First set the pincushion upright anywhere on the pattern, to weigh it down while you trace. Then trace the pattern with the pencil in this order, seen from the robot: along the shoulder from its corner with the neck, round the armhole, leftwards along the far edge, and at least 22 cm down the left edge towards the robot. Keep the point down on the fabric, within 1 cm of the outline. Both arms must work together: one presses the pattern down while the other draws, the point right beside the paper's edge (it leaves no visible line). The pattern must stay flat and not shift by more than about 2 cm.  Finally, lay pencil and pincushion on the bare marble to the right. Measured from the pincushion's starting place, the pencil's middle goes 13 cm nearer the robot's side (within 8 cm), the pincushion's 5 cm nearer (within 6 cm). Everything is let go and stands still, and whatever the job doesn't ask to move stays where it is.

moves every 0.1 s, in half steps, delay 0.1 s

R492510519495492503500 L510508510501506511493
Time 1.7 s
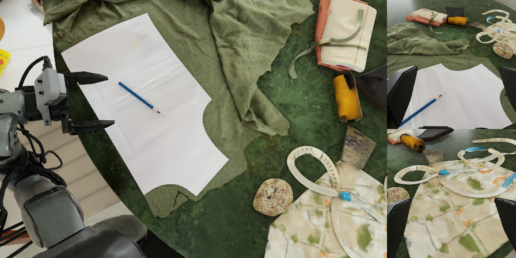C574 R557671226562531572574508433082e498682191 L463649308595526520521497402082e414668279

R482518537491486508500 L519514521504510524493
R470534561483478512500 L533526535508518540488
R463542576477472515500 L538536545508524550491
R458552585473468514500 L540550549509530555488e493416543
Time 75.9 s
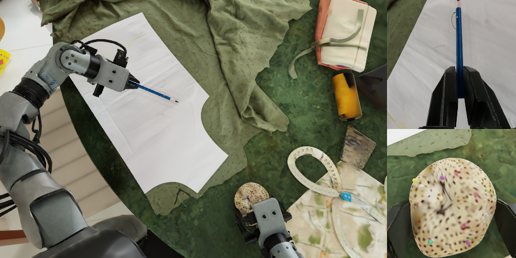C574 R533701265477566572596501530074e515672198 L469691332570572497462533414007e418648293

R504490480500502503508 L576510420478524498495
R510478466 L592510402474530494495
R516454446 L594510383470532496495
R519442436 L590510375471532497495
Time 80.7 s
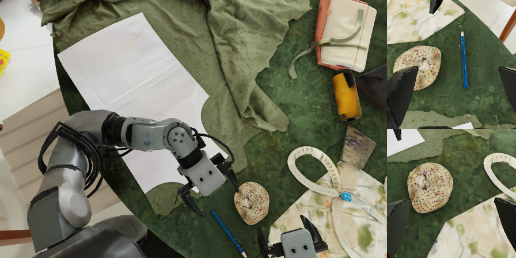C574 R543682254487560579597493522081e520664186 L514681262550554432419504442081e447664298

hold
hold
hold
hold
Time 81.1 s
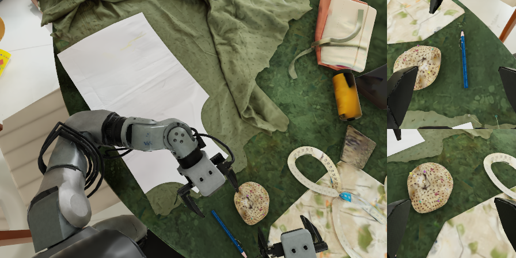C574 R543682254487560579597493522081e520664186 L514681262550554432419503442081e447664298

hold
hold
hold
hold
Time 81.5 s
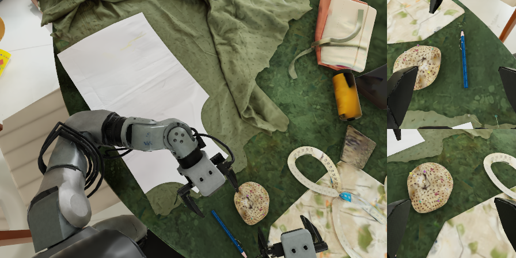C574 R543682254487560579597493522081e520664186 L514681262550554432419503442081e447664298

hold
hold
hold
hold
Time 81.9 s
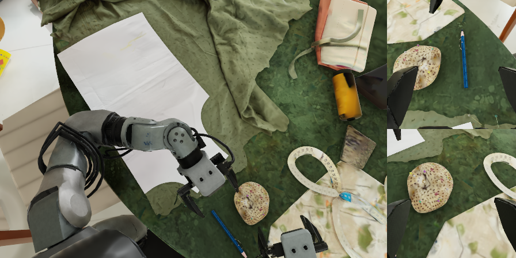C574 R543682254487560579597493522081e520664186 L514681262550554432419503442081e447664298

done
